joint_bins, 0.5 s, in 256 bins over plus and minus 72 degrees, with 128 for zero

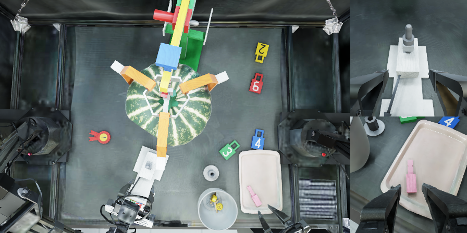R joints 77 22 19 -31 89 150, -244 -303 65, 65 37 -66, 49 -87 -1, 31. L joints -46 30 5 -135 -88 46, -163 108 75, 74 -28 -61, -33 -94 2, 62. Camera 0 -2 853, 9 0 -100, 1 -100 0

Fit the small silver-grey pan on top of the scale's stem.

128 128 128 128 128 128 131 128 128 128 128 128 128 255
